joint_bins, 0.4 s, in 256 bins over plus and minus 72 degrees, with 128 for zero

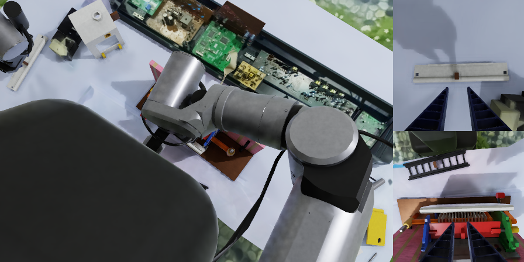R joints -91 -17 96 -92 98 -64 12, 245 56 169, -13 1 -99, 8 100 0, 21. L joints 2 63 -23 -81 42 60 -20, 191 569 59, -4 36 -93, 99 11 0, 32. Camera 145 -71 989, 15 10 -98, 54 -84 0

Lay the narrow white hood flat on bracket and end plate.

128 128 128 128 128 128 128 55 123 121 126 143 127 121 135 79
